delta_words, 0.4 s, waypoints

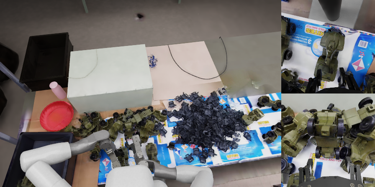R -69 1204 319, -28 56 78, 95 6 30, 72. L -152 1189 205, 22 95 -20, -89 12 -43, 42. Camera 1352, -1 87 49, 100 1 0

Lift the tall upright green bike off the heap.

R up 1 tipaway 0 open 1 L left 27 up 25 away 20 tipnear 14 ccw 22 tipright 13 open 2
